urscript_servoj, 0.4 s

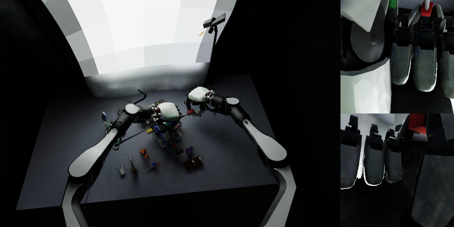R joints -29 -84 117 -73 33 26, 568 -149 81, -38 76 -52, -90 -45 1, 18, tips 51 95 64, 57 54 70, 21 75 0, 32 74 -16, 44 72 -32. L joints 19 -96 113 100 -50 -30, 485 -29 96, -59 -27 -76, 38 -92 2, 9, tips 37 -89 65, 38 -58 71, 15 -76 5, 30 -74 -7, 46 -73 -20. Camera 135 9 953, 45 -5 -89, -11 -99 0
servoj([-0.5001, -1.4620, 2.0382, -1.2693, 0.5754, 0.4506]) # right
rq_move(206) # right
set_thumb([0.051, 0.095, 0.064]) # right
set_index([0.057, 0.054, 0.070]) # right
set_middle([0.021, 0.075, 0.000]) # right
set_ring([0.032, 0.074, -0.016]) # right
set_little([0.044, 0.072, -0.032]) # right
servoj([0.3231, -1.6810, 1.9764, 1.7536, -0.8766, -0.5323]) # left
rq_move(232) # left
set_thumb([0.037, -0.089, 0.065]) # left
set_index([0.038, -0.058, 0.071]) # left
set_middle([0.015, -0.076, 0.005]) # left
set_ring([0.030, -0.074, -0.007]) # left
set_little([0.046, -0.073, -0.020]) # left

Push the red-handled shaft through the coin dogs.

servoj([-0.4995, -1.4745, 2.0415, -1.2631, 0.5864, 0.4431]) # right
rq_move(225) # right
set_thumb([0.051, 0.096, 0.064]) # right
servoj([0.3241, -1.6831, 1.9800, 1.7515, -0.8766, -0.5283]) # left
rq_move(255) # left
set_middle([0.016, -0.076, 0.005]) # left
